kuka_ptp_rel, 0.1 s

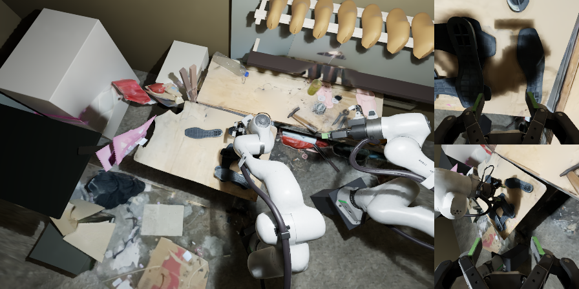R joints 14 -46 -6 -155 40 132 -3, 400 -155 392, 36 60 -72, -1 -77 -64, 86. L joints -18 21 -1 -114 3 136 -74, 582 109 124, 3 2 -100, 82 -57 1, 74. Camera 380 416 1349, 20 -10 -98, -43 -90 0

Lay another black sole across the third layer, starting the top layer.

R: GRIP(85.2)
L: PTP_REL {A1 -0.09, A2 0.06, A3 0.03, A4 0.10, A5 0.16, A6 -0.07, A7 0.04}
